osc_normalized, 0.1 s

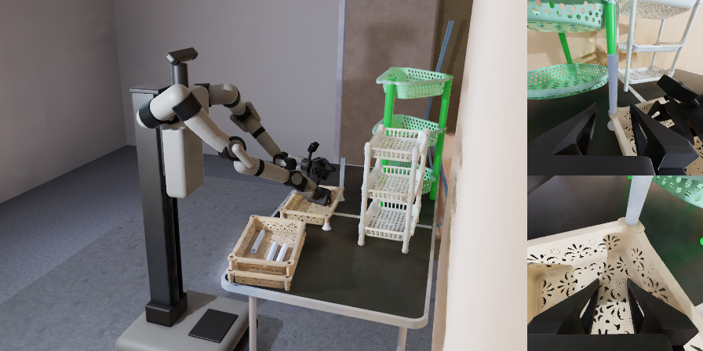R 491 266 17, 26 75 -61, 95 -32 1, 42. L 487 355 120, 95 -32 -2, -32 -95 0, 52. Camera 918 -1653 842, -32 88 -34, 94 34 0

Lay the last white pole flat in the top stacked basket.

[0.000, 0.000, 0.000, 0.000, 0.000, 0.000, 0.07, 0.075, -0.020, -0.002, 0.000, 0.000, 0.000, -0.17]
